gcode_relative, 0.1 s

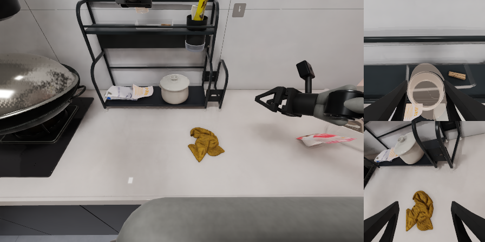R 460 -200 226, 69 56 -46, 33 -80 -50, 65. L 719 194 435, 89 -1 -46, -2 -100 -1, 45. Base. Camera 62 58 550, 69 0 -72, 0 -100 0

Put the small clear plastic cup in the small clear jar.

T1 G91 G1 X-2.8 Y-14.1 Z2.0 A-5.3 B-3.5 C-2.4 S66.9
T2 G91 G1 X8.6 Y2.3 Z-3.0 A0.0 B0.1 C0.3 S39.8
